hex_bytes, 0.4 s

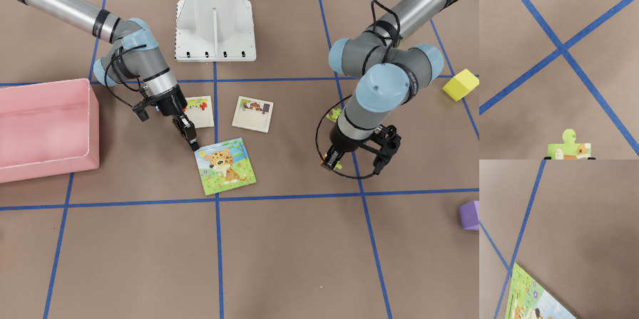R -95 798 401, 41 71 -58, -41 71 58, 0. L 266 733 338, 1 100 0, -55 0 -84, 38. Camera 815, 4 91 41, 100 -4 0

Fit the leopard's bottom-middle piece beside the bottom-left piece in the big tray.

800800800800800800FFF7FC7FD8048028017F1FFC
